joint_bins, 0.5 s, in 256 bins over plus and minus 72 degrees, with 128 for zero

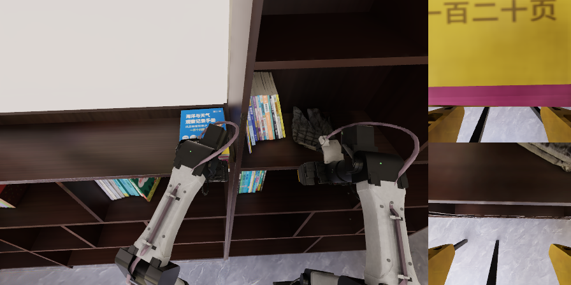R joints -12 76 98 -83 -6 -11, 278 -257 31, 49 1 -87, 3 -100 0, 94. L joints -27 91 108 -84 -11 -25, 310 95 13, 43 0 -90, 1 -100 1, 74. Camera -69 74 597, 66 -1 -75, -4 -100 -3

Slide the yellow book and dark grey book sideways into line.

128 128 128 128 128 128 255 132 138 136 135 128 132 204
